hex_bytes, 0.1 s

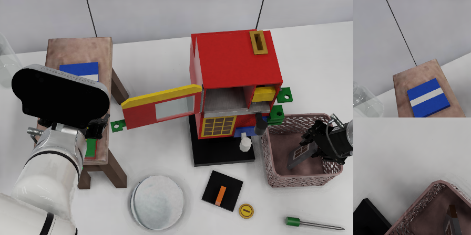R 263 740 326, -27 93 25, 68 37 -63, 25. L -151 553 306, -9 66 75, 95 29 -14, 24. Camera 834, 0 88 47, 100 0 0

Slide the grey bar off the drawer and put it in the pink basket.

7F88138067F780180180C8027C28607CE76D7789B9
